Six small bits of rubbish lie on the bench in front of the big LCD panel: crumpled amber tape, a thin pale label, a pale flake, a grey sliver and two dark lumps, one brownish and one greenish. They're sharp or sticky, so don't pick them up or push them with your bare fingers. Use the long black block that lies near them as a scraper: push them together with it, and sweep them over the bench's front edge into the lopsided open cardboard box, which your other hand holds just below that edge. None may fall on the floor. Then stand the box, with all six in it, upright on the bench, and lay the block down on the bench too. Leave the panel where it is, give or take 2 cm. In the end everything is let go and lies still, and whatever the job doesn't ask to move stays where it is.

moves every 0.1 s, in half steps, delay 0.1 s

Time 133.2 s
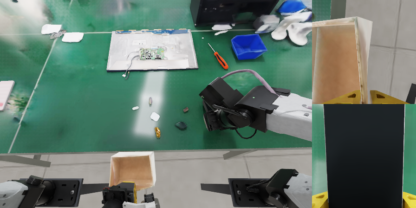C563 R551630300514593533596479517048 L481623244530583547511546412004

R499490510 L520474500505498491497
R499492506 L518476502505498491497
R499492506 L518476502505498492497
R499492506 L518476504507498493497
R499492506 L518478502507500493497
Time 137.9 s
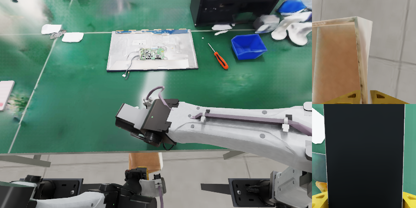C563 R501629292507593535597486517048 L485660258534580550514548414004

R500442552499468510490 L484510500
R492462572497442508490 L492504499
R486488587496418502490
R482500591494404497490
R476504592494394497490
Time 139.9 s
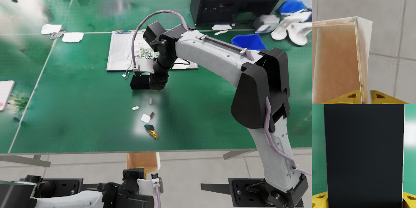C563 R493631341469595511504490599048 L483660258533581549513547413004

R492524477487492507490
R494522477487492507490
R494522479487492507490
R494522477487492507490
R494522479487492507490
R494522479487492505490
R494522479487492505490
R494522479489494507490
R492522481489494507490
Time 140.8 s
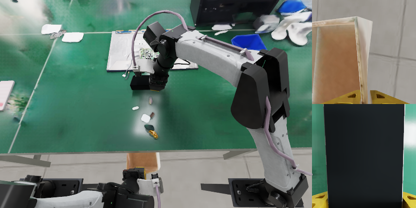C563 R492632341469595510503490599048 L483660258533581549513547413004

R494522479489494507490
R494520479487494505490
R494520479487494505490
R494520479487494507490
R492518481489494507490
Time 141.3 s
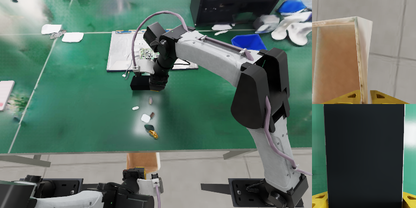C563 R493632341469595510503491600048 L483660258533581549513547413004

R492518481489494507490
R492520481489494507490
R494520481489494507490
R494520481489494507490
R494520481489494507490
R494520481489494507490
R494520479489494507490
R496516481489494505490
R496512485491494505490
R495510487491494505490
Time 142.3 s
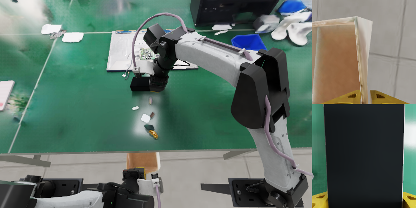C563 R492633340468594508502492600048 L483660258533581549513547413004

R495510487491494505490
R495510487491494505490 L516500502
R495510487491496505490 L532500502
R495510487491496505490 L548500499
R495510487491496505490 L557504498
R495510487491496505490 L534512498
R495510487491496505490 L514516500501502506497
R495510487491496505490 L502516500501502506497
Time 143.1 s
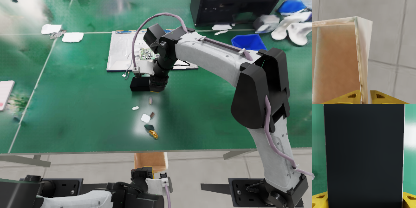C563 R492633340468594508502492600048 L491659258535580549515547413004

R497510490494496503490 L502516500499500506497
R501512492494498501490 L502514500
R503512494 L502514498
R505512494 L504514498
R504512496 L504514498
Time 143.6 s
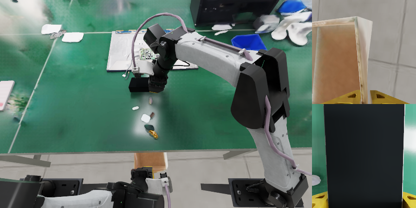C563 R491632339465594506501494600048 L491659258535580549514547413004

R504512496 L504514498
R506512497 L504514498
R504512496 L504514498
R504512496 L504514498
R504512496 L502510498
R504512496 L502506498
R504512496
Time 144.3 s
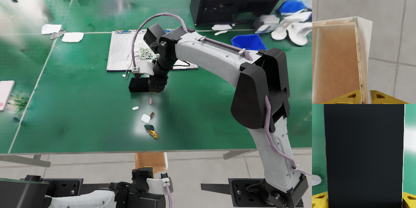C563 R491632339465594506501494600048 L491660258533581549513547413004

R504512496
R504512496
R504512498
R504512498
R504510498
R504510500
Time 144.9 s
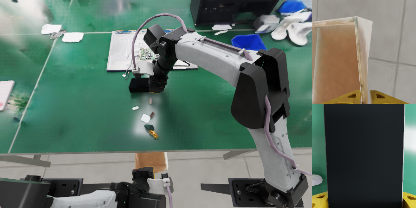C563 R491633339466594505501495600048 L491660258533581549513547413004

R504508500
R502508502
R502508500
R502508502
R503516494498498500490
R503528488496496500490
R502538482496494502490
R498530482498494504490
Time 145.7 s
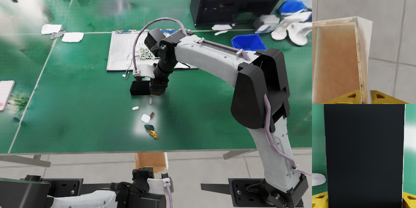C563 R492636337465594502500498600048 L492660258533581549513547413004

R500532468498494498490
R501534454496492496490
R503532434495490491490
R503530416493488489490
R501528401491488487490
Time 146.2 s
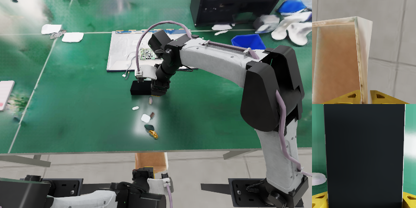C563 R492635335461592506499493600049 L492660258533581549513547413004

R500532395489488487490
R501528398489488489490
R503528398489490489490
R503522396489490489490
R500524371491486489490
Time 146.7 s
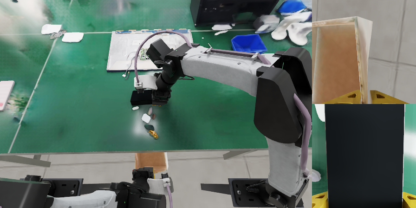C563 R493635323463593505494492599048 L492660258533581549513547413004

R505524366489486489490
R499516379489486491490
R507516380491490489490
R500518373491490491490
R502516390493492491490
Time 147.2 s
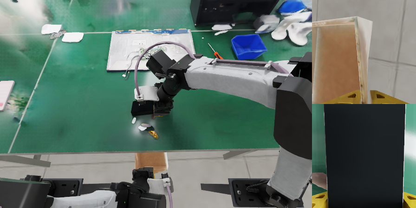C563 R494636310465594502488493599049 L492660258533581549513547413004

R502518414491498493490
R511518437491506493490
R511518433491508493490
R509514439491506493490
R508512443491508493490
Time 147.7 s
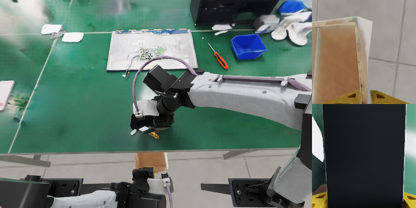C563 R494636301466594503489493599048 L492660258533581549513547413004

R508510447491510495490
R508508447491512495490
R508508449491512495490
R507504453492512495490
R507504453494510495490
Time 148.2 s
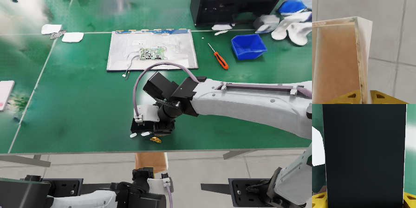C563 R496636296467594503497496600049 L492660258533581549513547413004

R506504460494508495490
R504504468496504498490
R503506474
R503508476
R503508476
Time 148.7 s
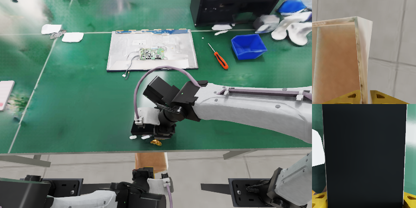C563 R496636294468595503500497600049 L492660258533581549513547413004

R500500500500500500490
hold
hold
R498500496
R498500496
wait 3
R502504484502516498490 L496500500
R503506470502532496490 L494500501
R503508458503546494490 L490500501
R502510446499552494490 L488500501
